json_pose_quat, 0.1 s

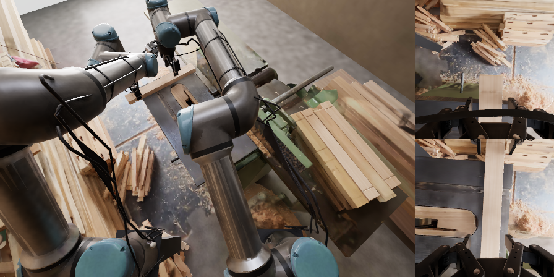R 786 178 71, 0 0 -100, 79 61 0, 71. L 677 351 31, 0 0 -100, 81 59 0, 71. Camera 73 3 753, 44 0 -90, 0 -100 0
{"right": {"position": [0.786, 0.178, 0.071], "rotation": [0.001, -0.441, -0.897, 0.001], "gripper": 0.071}, "left": {"position": [0.677, 0.351, 0.031], "rotation": [0.001, 0.455, 0.891, 0.000], "gripper": 0.071}}

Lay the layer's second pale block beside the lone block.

{"right": {"position": [0.760, 0.115, 0.162], "rotation": [0.001, -0.376, -0.927, 0.002], "gripper": 0.070}, "left": {"position": [0.674, 0.352, 0.074], "rotation": [0.003, 0.455, 0.891, -0.001], "gripper": 0.070}}
